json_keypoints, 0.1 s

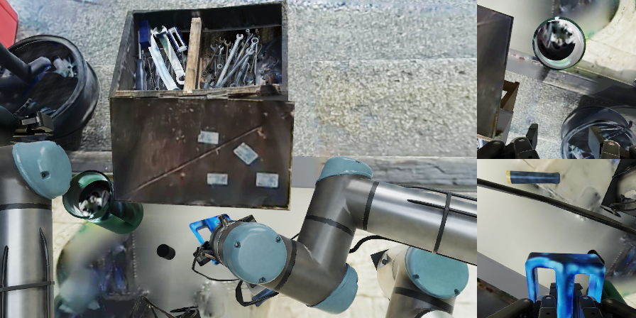R 180 86 269, 32 24 -92, -31 94 14, 20. L 463 376 408, 34 -2 -94, 7 100 0, 61. Camera 4 -7 1064, 38 1 -93, -28 -95 -13
{"right": {"points": [141.4, 57.1, 378.6, 185.8, 67.1, 265.8, 173.4, 104.8, 271.3]}, "left": {"points": [422.3, 378.8, 520.6, 466.2, 416.9, 408.0, 460.3, 335.7, 407.7]}}

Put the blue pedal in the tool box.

{"right": {"points": [140.1, 53.0, 385.7, 181.5, 73.4, 274.5, 174.9, 92.3, 277.3]}, "left": {"points": [422.4, 378.9, 520.6, 466.4, 417.3, 408.0, 460.2, 335.3, 407.7]}}
